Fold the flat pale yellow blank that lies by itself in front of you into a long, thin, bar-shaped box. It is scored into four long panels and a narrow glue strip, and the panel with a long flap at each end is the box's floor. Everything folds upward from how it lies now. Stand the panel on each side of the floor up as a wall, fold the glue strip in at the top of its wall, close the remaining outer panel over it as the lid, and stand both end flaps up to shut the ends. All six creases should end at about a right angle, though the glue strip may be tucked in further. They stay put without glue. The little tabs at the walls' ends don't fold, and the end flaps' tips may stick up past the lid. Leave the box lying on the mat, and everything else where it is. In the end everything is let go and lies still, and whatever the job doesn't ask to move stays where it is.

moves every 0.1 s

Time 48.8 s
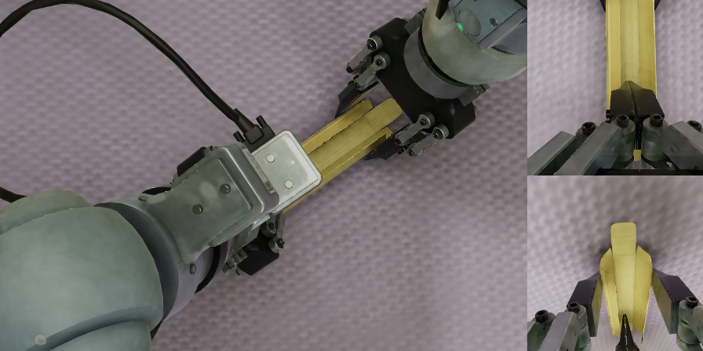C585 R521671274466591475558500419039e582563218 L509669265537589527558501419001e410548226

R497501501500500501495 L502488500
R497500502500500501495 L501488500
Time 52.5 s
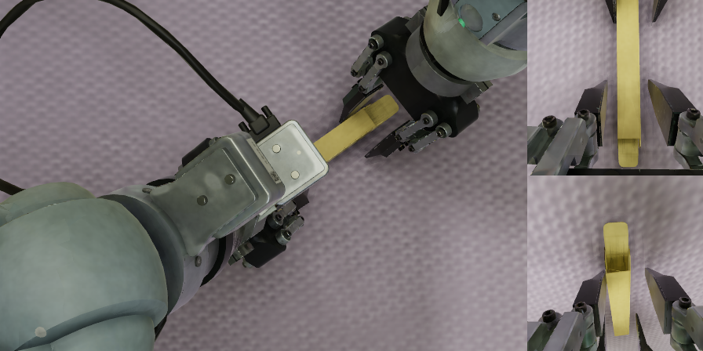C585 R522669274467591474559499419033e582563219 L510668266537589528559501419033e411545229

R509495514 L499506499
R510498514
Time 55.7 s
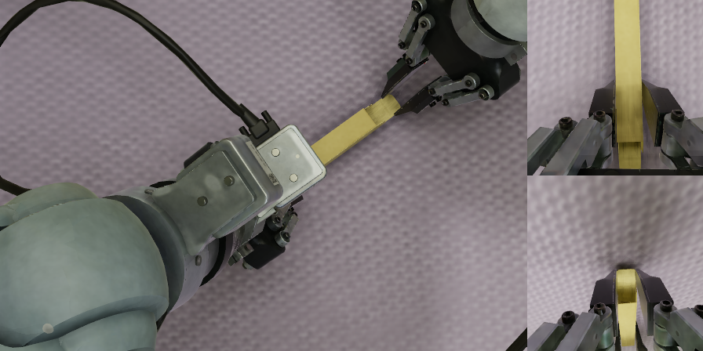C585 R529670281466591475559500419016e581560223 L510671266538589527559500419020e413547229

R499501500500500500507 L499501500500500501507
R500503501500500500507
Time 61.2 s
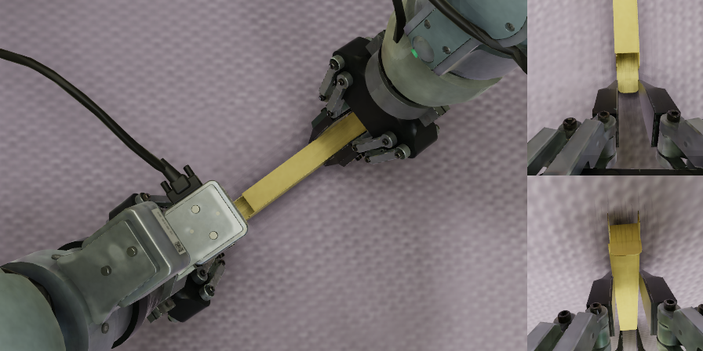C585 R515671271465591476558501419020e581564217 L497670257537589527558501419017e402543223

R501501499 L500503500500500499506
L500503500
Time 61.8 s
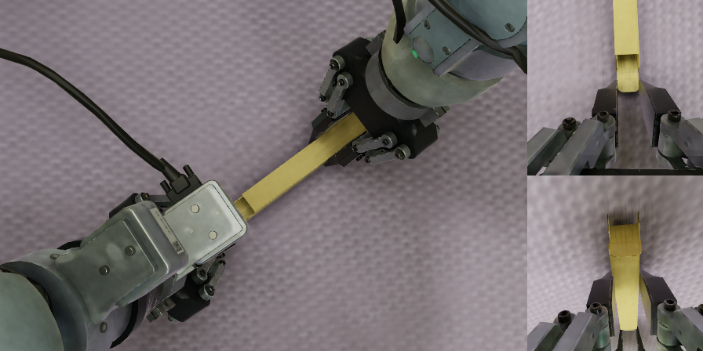C585 R515671271465591476558501419020e581564217 L497670257537589527558500419017e401543223

L504489503
L506489505
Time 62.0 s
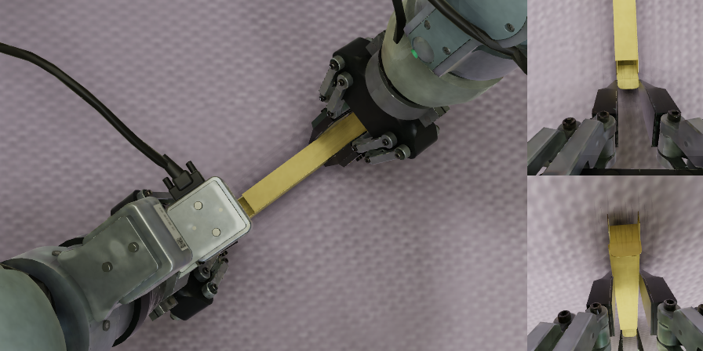C585 R515671271465591476558501419020e581564217 L498668257537589527558500419017e401542223

L507490505
L505493504
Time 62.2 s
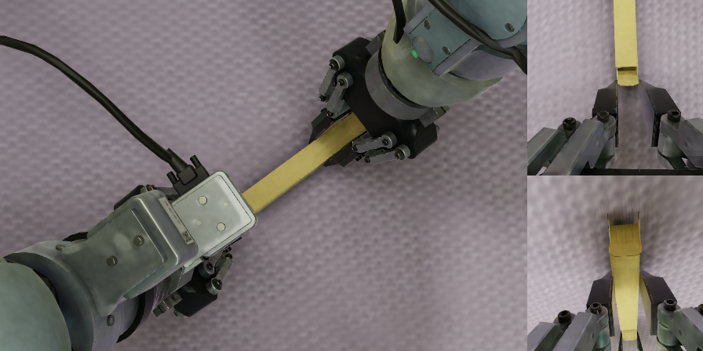C585 R514671271465591476558501419020e581564217 L498667258537589527558500419017e401542224

L506494504
L507495505
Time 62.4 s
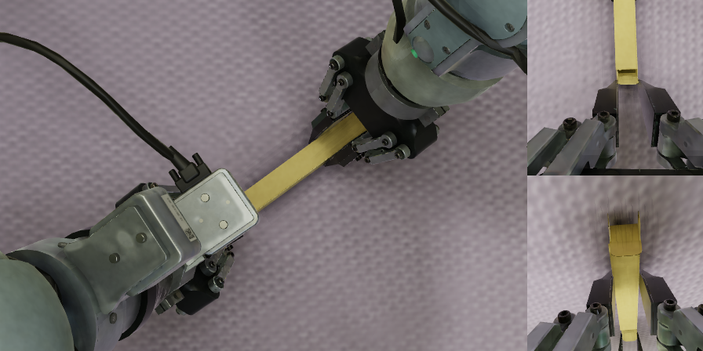C585 R514671271465591476558501419020e581564217 L499667258537589527558500419016e401542224

L509495506
L510495507
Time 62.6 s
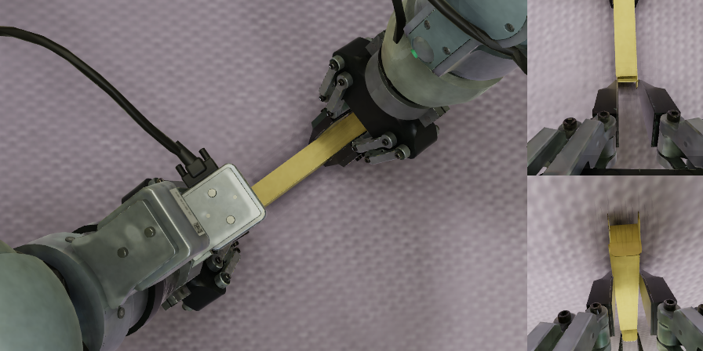C585 R514671271465591476558501419020e581564217 L500666259537589527558500419016e402542225

L509497507
L508497506
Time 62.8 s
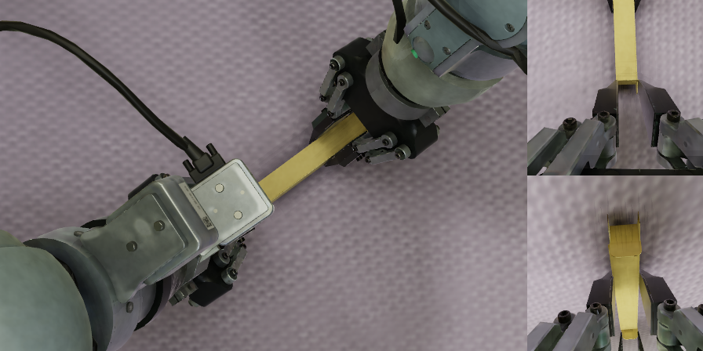C585 R515671271465591476558501419020e581564217 L501666259537589527558500419016e403542225

L507497505
L506497504
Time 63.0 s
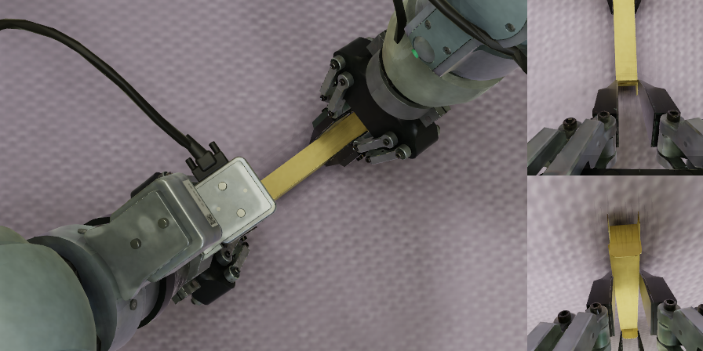C585 R515671271465591476558501419020e581564217 L501666260537589527558500419016e403542225

L505497504
L505497503
L505497503
L504497503
L504497503
L503497503
L503497502
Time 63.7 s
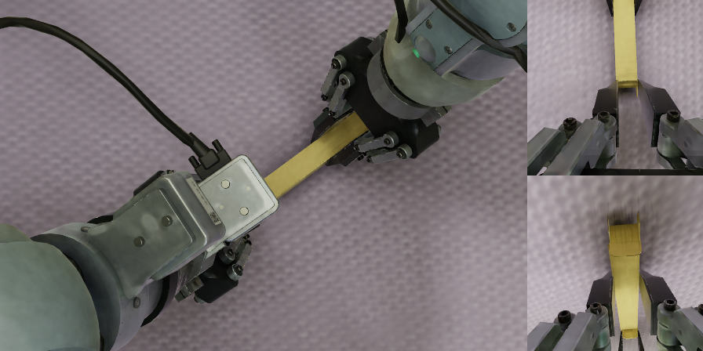C585 R515671271465591476558501418020e581564217 L502666260537589527558500419016e403543225

L502498502
L502498502
R500499499499500500514 L501498501501500500517
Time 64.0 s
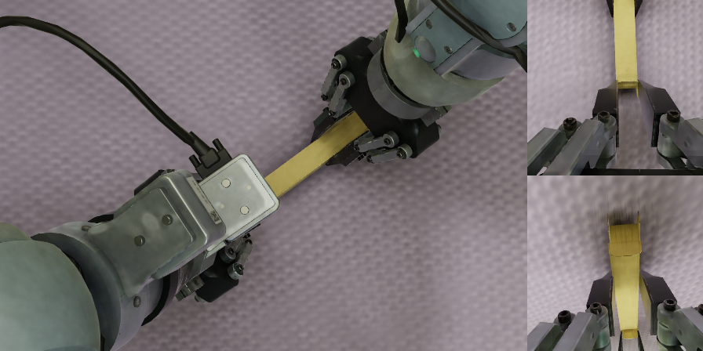C585 R515671271465591476558501418021e581564217 L502665261537589527558500419018e403543225

R500498499499499500514 L500498500501500500517
R500487500500500500527 L498492497500500500533
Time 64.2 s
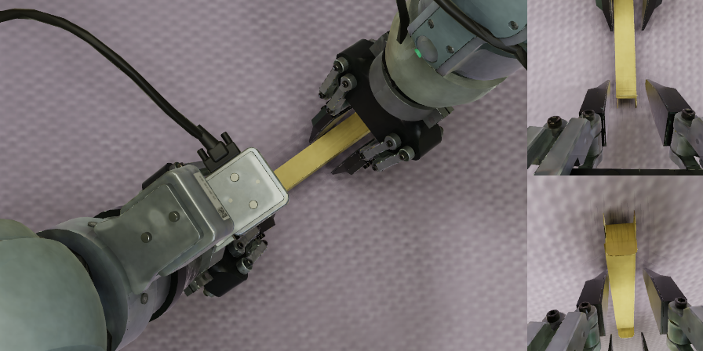C585 R516671270466591475558499419033e582564217 L504664261538588528558501419033e403542226

R500477502501500500520 L494488495499500501524
R501463505501499501533 L486481497499500501538
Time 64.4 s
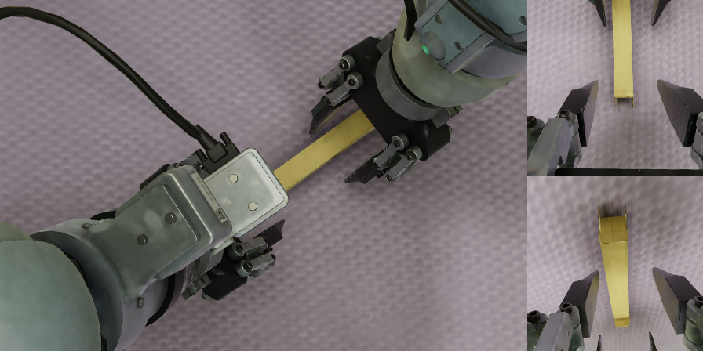C585 R516668270467591475558499418046e583564216 L504661261538588528558500419049e402541226

R502455506501499501523 L480478499499500501527
R504464507501500501535 L477486498499500502537
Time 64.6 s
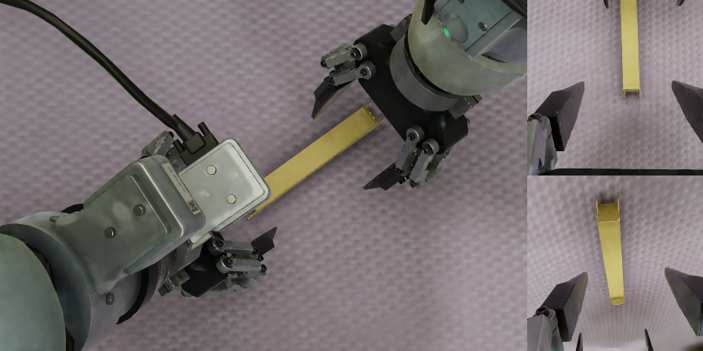C585 R518658270467591475558498419069e588562215 L500655262538588528558501419075e398537225

R504476507501500502524 L482495497499500501525
R505486504501500501516 L484501495499500501516
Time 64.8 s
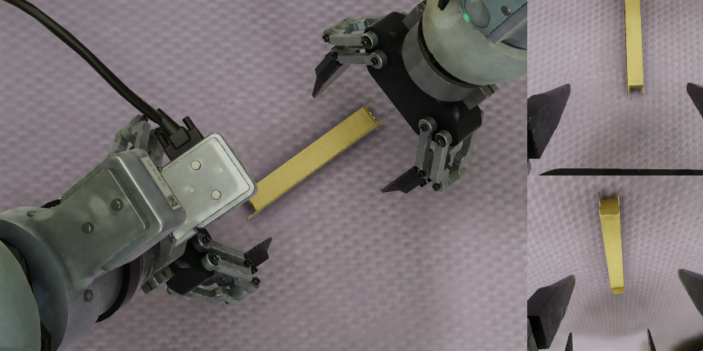C585 R519655270466591475558499419085e590562215 L499654262539588528558500419091e396536224

R505489504501500501505 L483502496499500502505
R503490502 L486502496
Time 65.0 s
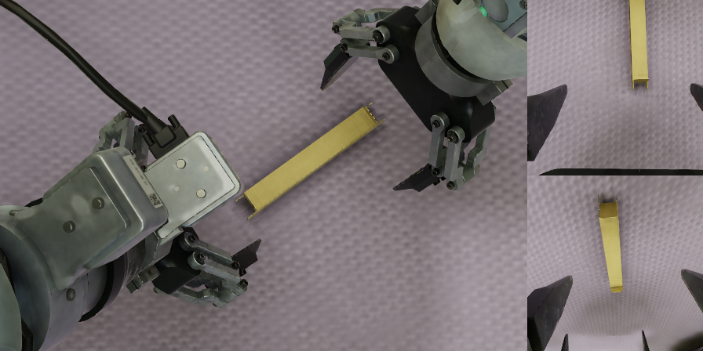C585 R520653271466591475558499418089e591561215 L497653263539588528558500419095e395534224

R503491502 L487502496
R503492502 L486503495
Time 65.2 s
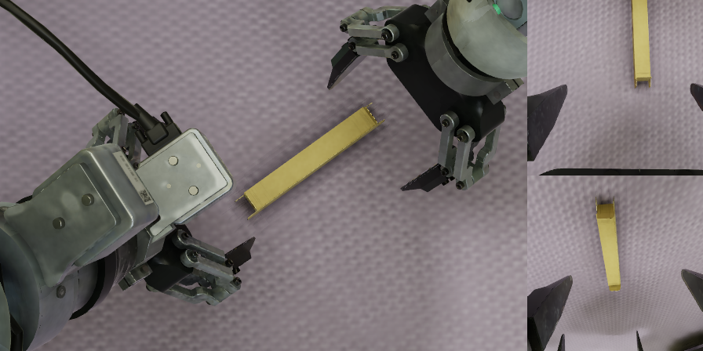C585 R521652271466591475558499418089e592561214 L496653263538588528558500419095e394534224

R502491503 L486503495
R502492503 L487503495
